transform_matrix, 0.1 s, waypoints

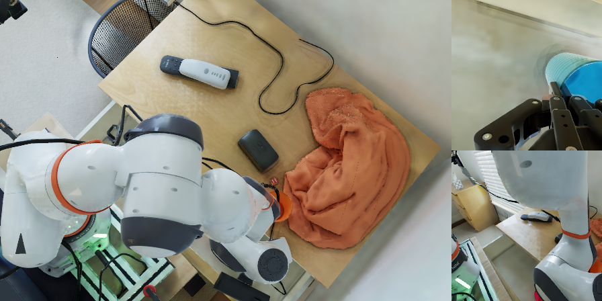R 225 -345 -120, -6 17 -98, -32 93 18, 5. Camera 163 -351 1281, 17 17 -97, 72 -69 0
matrix: -0.944 -0.323 -0.064 0.225 -0.329 0.928 0.173 -0.345 0.004 0.185 -0.983 -0.120; gripper: 0.005

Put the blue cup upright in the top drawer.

matrix: -0.944 -0.326 -0.048 0.225 -0.329 0.932 0.153 -0.351 -0.005 0.160 -0.987 -0.132; gripper: 0.000
